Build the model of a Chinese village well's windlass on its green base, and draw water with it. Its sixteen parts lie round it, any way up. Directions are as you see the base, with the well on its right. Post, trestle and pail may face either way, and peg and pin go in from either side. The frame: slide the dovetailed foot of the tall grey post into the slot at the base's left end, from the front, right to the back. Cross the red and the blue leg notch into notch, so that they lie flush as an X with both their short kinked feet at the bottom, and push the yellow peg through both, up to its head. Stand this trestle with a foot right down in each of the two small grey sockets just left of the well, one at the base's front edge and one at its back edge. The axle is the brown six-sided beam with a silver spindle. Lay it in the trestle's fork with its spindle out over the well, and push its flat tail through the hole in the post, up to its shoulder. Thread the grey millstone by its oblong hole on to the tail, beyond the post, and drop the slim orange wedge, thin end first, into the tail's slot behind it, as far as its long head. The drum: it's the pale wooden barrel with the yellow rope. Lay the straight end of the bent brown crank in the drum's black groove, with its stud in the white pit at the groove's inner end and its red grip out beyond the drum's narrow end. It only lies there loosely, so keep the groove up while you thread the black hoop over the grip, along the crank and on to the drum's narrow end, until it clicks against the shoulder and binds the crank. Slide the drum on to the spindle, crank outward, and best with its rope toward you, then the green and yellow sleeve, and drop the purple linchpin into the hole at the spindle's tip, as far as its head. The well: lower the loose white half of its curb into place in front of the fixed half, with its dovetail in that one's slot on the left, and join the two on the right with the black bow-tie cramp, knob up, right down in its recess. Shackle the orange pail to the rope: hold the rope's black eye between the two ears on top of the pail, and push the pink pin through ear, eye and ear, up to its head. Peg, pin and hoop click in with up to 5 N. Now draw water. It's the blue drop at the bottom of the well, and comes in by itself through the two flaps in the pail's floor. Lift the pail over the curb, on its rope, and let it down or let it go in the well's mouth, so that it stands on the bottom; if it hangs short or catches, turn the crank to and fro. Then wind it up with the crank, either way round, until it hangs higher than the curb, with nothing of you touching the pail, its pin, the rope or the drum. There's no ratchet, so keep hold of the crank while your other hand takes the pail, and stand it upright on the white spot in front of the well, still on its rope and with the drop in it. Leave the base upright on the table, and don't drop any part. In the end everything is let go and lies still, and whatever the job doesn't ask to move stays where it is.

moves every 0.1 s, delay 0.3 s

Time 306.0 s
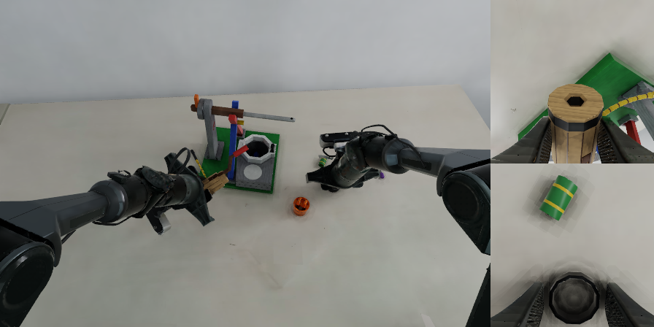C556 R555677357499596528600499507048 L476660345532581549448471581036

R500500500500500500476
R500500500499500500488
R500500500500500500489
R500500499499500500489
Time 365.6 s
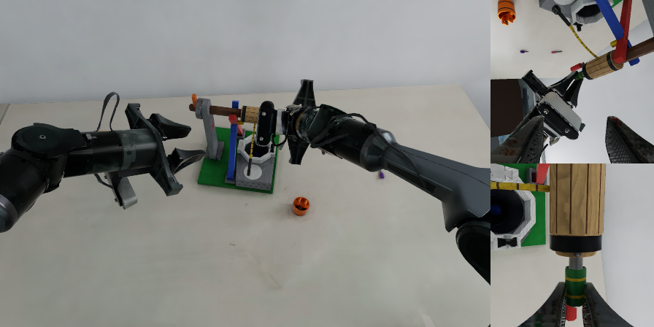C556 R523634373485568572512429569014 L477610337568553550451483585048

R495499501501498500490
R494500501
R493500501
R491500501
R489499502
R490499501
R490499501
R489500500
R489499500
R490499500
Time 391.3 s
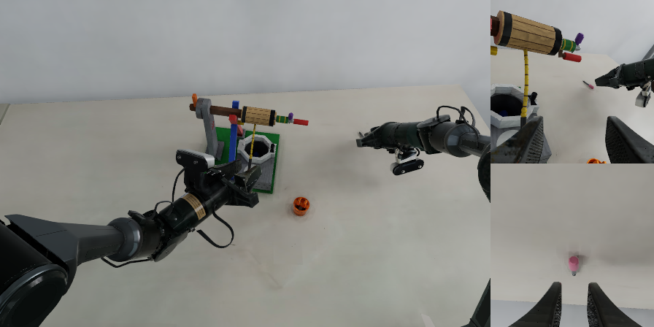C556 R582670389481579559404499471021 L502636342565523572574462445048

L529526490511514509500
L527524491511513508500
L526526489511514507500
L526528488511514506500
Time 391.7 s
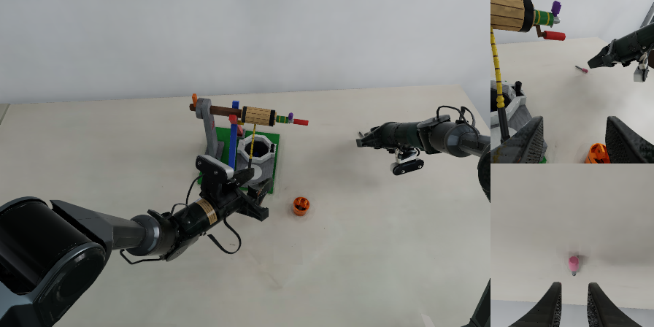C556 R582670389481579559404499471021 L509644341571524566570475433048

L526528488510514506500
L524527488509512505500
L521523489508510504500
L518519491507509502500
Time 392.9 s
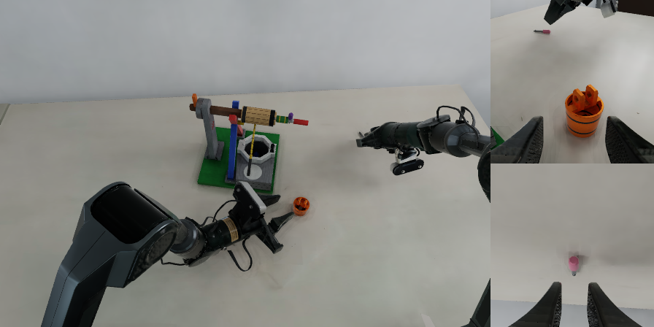C556 R582670389481579559404499471021 L522668336582528551553499415048

L509505496502503499500
L507502497502503499500
L506500497502502499500
L506498497502502499500
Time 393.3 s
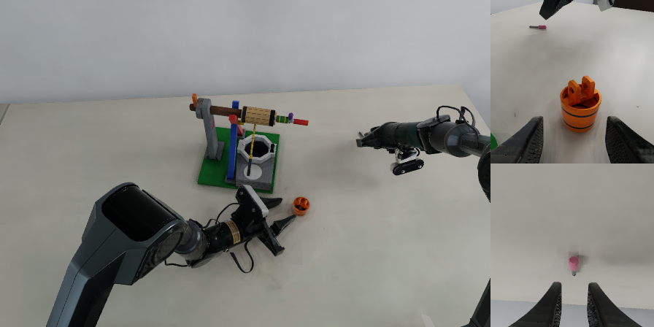C556 R582670389481579559404499471021 L523670335582528550552499414048

L506498497502502499500
L505498497
L505498497
L504499498
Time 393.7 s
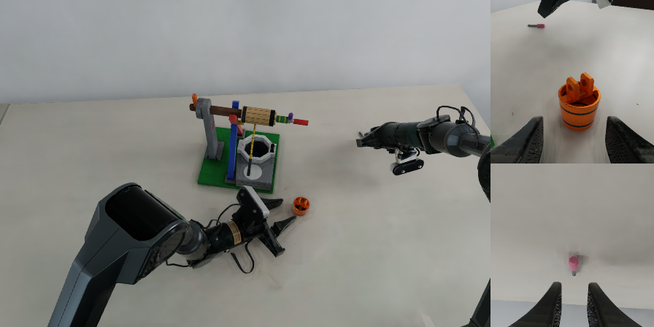C556 R582670389481579559404499471021 L523671335582528549551500414048

L503499499
hold
hold
hold
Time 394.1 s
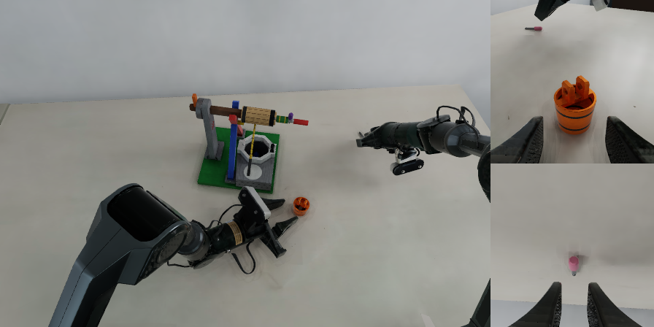C556 R582670389481579559404499471021 L524670335583527549550501414048

hold
R499506503 L505505502
R497512506 L510509504
R498510506 L509508503499499500500
R498507509 L509507504
R497505511 L508507506
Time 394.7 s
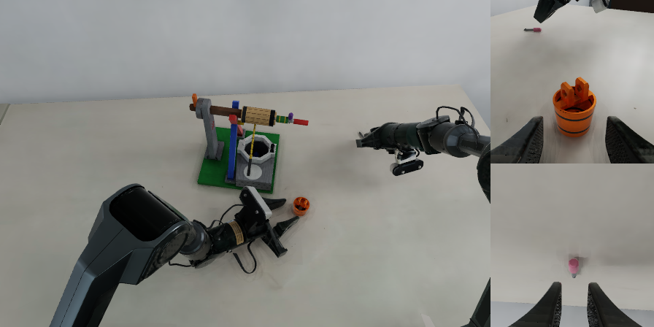C556 R582672389481579558404499471021 L526671335584526549550501413048

R496504512 L508507508
R496502508 L504506507
R497499506 L503506506
R498497504 L504505506
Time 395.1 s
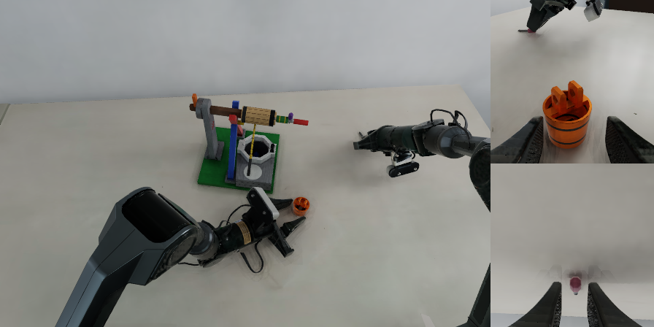C556 R582676390481579558404498471021 L530673336584525548549502413048

R498497504 L505505506
R498497504 L506505506
R498497503 L504505505
R499497503 L501504504
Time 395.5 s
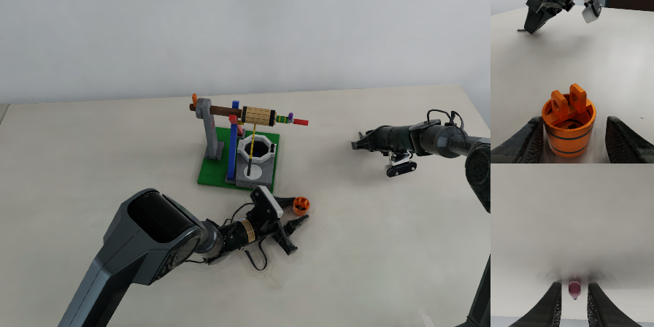C556 R581677391481579558404498471021 L532674337584525548549502413048

R499498502 L499504503
L498503503
L498503503
L498503503
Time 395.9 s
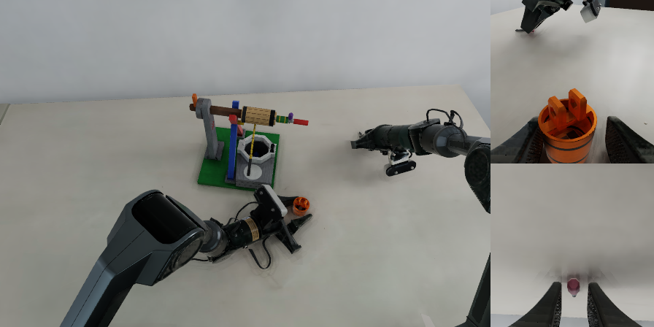C556 R581676392481579559404499471021 L533674338584525548549502413048

L498502502
L499501501
hold
hold
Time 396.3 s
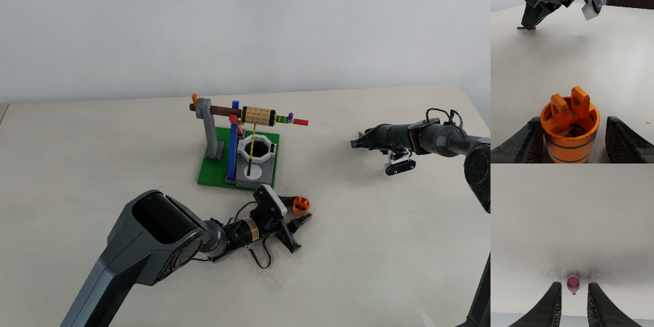C556 R581676392481579559404499471021 L533675339583526549550501413048

hold
hold
R501500500500500500479 L500500500500500500476
R500500500500500500479 L500500500500500500476
R500500500500500500493 L500500500500500500487
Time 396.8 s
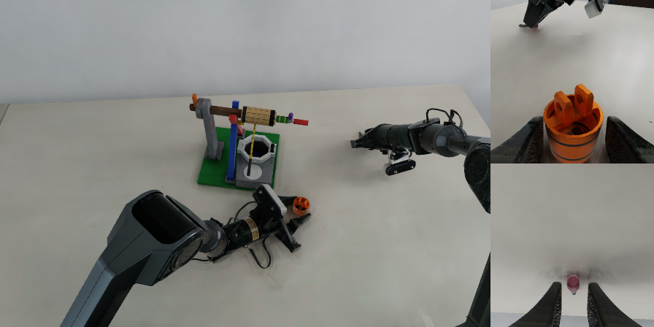C556 R581676392481579559404499471021 L533675339583527549551501414048

R500500499500500500493 L500500500500500500488
R500500499500500500493 L500500500500500500488
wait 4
R500491500 L498493496
R499482499500499500493 L496486493
R490471496500495501493 L485483490495497502490
R482462494500491502493 L475480490492495503490
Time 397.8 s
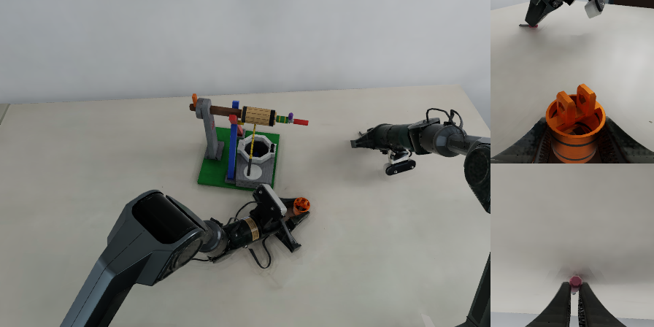C556 R581676392481579559404499471008 L533675339583527549551501414036

R481468494500491502493 L478483493493495503490
R473477489498488502493 L477489499491493503490
R466484485496484502493 L473494506489491504490
R468488484496485502493 L474496508490491504490
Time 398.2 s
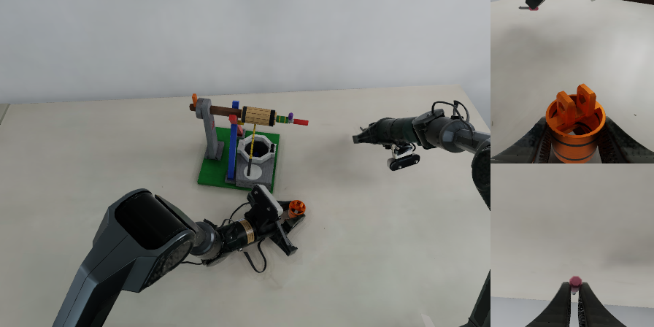C556 R579669391478579558406498467008 L529672335581533549553497415036

R465492481496483502493 L472497510489490505490
R463494479496481502493 L470498510489490505490
R468496481497483502493 L474498509490491504490
R466498477496482503493 L472498510490491504490
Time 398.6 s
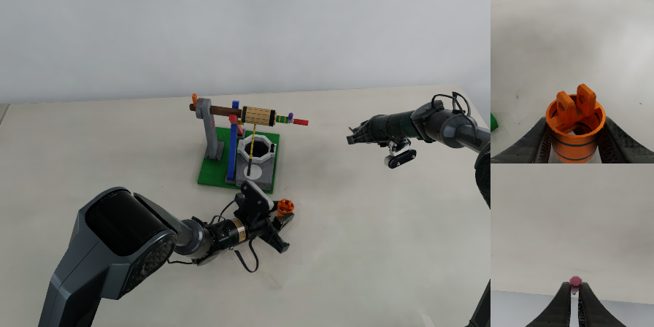C556 R568664386467580550413494452008 L521671335573544552561490422036

R464499475496481503493 L469498510489490505490
R468498478497484503493 L473498508491492504490
R466497476497482504493 L473497513492492504490
R465496474498481505493 L473495517493492503490
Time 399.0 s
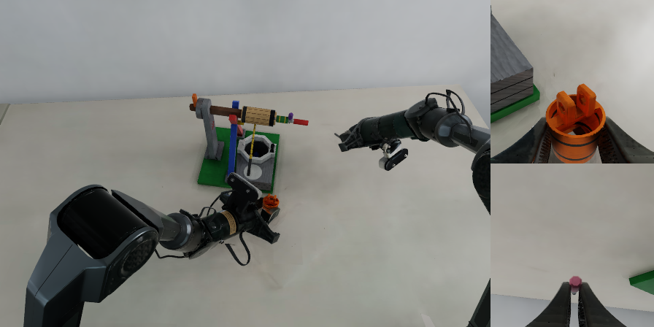C556 R559663380457581540423491436008 L512671339565555553571483431036

R470496477498484504493 L477494516495494503490
R469495474498483505493 L486489517498496501490
R467493471498481505493 L493485517
R472493475498484505493 L497485514
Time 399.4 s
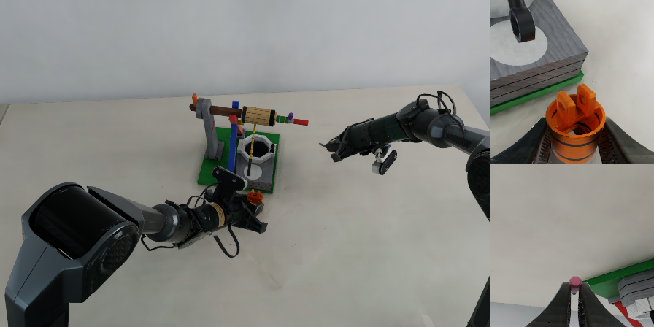C556 R550663373449580531435488425008 L504672341557562553577480440036

R471492473498483506493 L498487510
R469491470498482507493 L499490506
R473491474499484506493 L499491505
R471490472499483506493 L500491505
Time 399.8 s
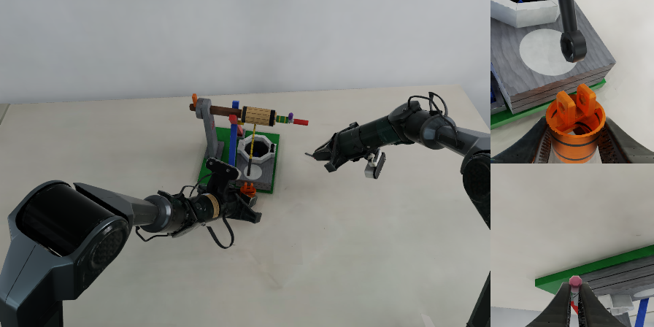C556 R541662366441578519450484415008 L501671345555564553579479443036

R469488471499482507493 L500491505
R471489473499484507493 L500492505
R472490477499487506493 L500495503
R474491482499489505493 L500497501
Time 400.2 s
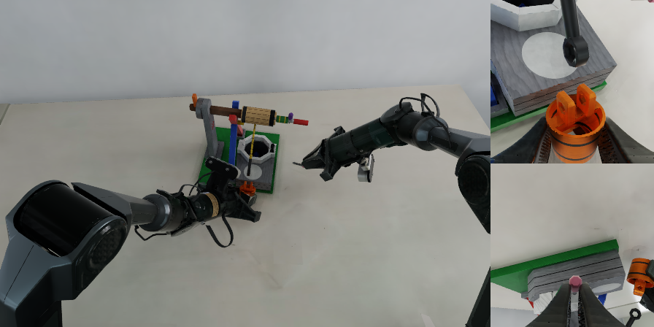C556 R533660358434575508467481408008 L501670345555564553579479442036

R476491484499491505493
R479492487499492505493
R483493490500494504493
R486494494500496503493
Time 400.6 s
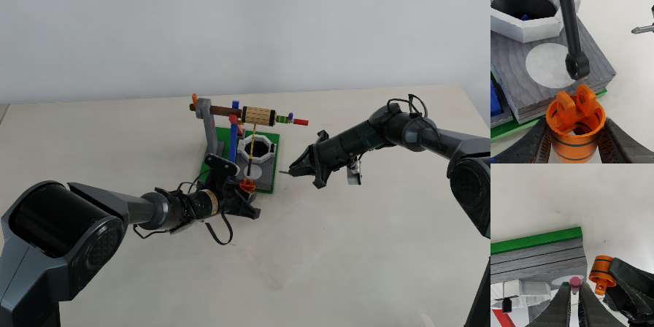C556 R525658352430572498481479404008 L501668346556563554579480442036

R488496497500497502493
R489496499
R489497499
R489498499
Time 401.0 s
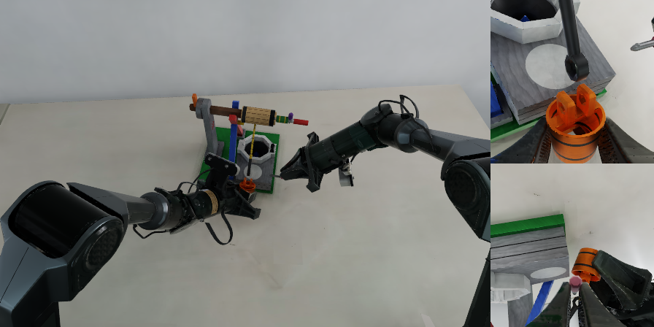C556 R520657349428570494487479403008 L501668346556563554579480442036

R490499500
R493499501
R496499501
R498499500
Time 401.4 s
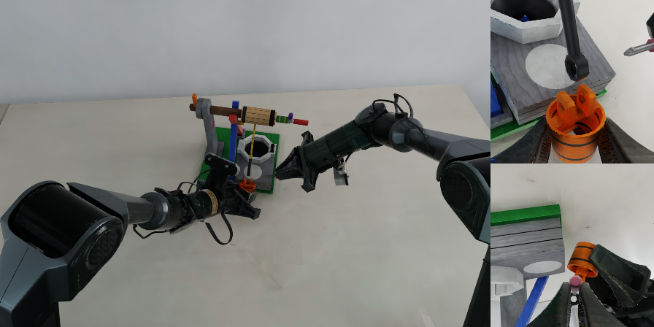C556 R517656349428569493489480403008 L501668346556563554579480442036

hold
hold
hold
hold
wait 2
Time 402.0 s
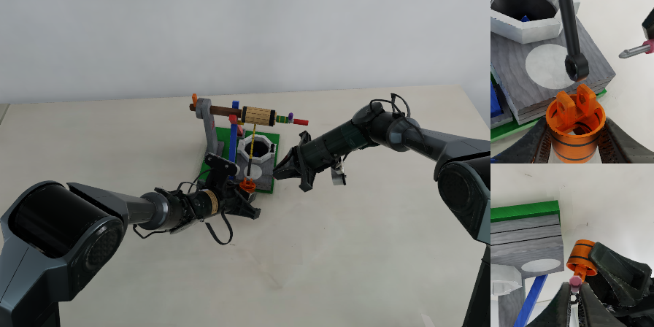C556 R516656349428569493489479403008 L501668346556563554579480442036

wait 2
R496500500499501499493 L501498501500501499490
R492499501499502498493 L502496502500503497490
R490499501499503497493 L502494503499503496490
R490499502500503497493 L502493504500502497490
